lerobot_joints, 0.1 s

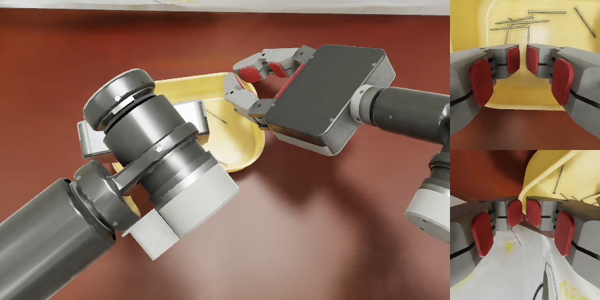R joints -45 114 -144 43 18 -45 7, 633 54 58, 47 52 -71, -74 67 0, 9. L joints -145 -111 146 -46 -26 89 -63, 528 182 18, 18 2 -98, 12 -99 0, 17. Camera 313 112 769, 27 -5 -96, -6 -100 3
{"right_j1.pos": -44.7, "right_j2.pos": 114.3, "right_j3.pos": -144.4, "right_j4.pos": 43.4, "right_j5.pos": 17.7, "right_j6.pos": -44.6, "right_j7.pos": 7.3, "right_grip.pos": 9, "left_j1.pos": -145.4, "left_j2.pos": -111.0, "left_j3.pos": 146.3, "left_j4.pos": -45.9, "left_j5.pos": -25.8, "left_j6.pos": 89.2, "left_j7.pos": -62.5, "left_grip.pos": 16}

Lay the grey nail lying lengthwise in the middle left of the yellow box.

{"right_j1.pos": -44.7, "right_j2.pos": 114.3, "right_j3.pos": -144.4, "right_j4.pos": 43.4, "right_j5.pos": 17.7, "right_j6.pos": -44.6, "right_j7.pos": 7.3, "right_grip.pos": 9, "left_j1.pos": -145.6, "left_j2.pos": -110.4, "left_j3.pos": 146.0, "left_j4.pos": -46.6, "left_j5.pos": -26.1, "left_j6.pos": 89.9, "left_j7.pos": -62.2, "left_grip.pos": 16}
